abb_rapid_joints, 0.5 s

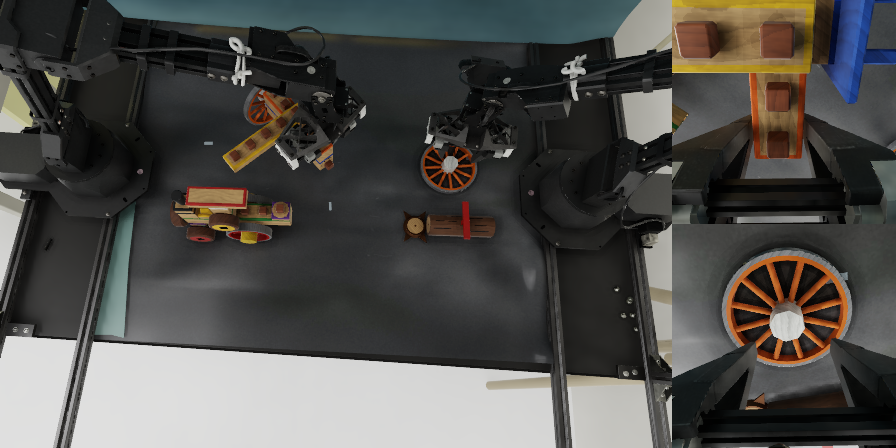R joints -15 -10 48 0 52 82, 61 -234 64, -1 -1 -100, -13 -99 1, 53. L joints 1 19 -5 3 78 -133, 20 28 138, 4 5 -100, 70 -72 -1, 31. Camera -307 -14 811, 27 1 -96, 7 -100 1
T_ROB_R: MoveAbsJ [-15.2,-10.3,48.4,0.0,52.4,82.1], vmax, fine, tool0;
T_ROB_R: g_MoveTo 53.3;
T_ROB_L: MoveAbsJ [1.0,19.0,-5.0,2.9,78.5,-133.4], vmax, fine, tool0;
T_ROB_L: g_MoveTo 31.0;

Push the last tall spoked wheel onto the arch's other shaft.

T_ROB_R: MoveAbsJ [-14.9,-9.5,49.1,0.2,50.6,68.4], vmax, fine, tool0;
T_ROB_R: g_MoveTo 52.5;
T_ROB_L: MoveAbsJ [10.1,16.4,-2.8,1.8,80.0,-160.0], vmax, fine, tool0;
T_ROB_L: g_MoveTo 0.0;
